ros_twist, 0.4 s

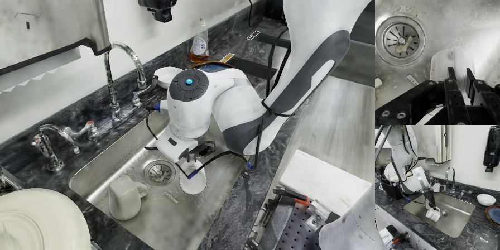R 450 49 10, 14 -32 -94, -79 -61 9, 16. Camera 194 451 545, 43 -62 -65, -80 -60 5

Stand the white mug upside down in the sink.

twist: {linear: {x: 0.028, y: -0.041, z: -0.030}, angular: {x: 0.68, y: 0.59, z: 0.08}}
gripper: {position: 0.000}
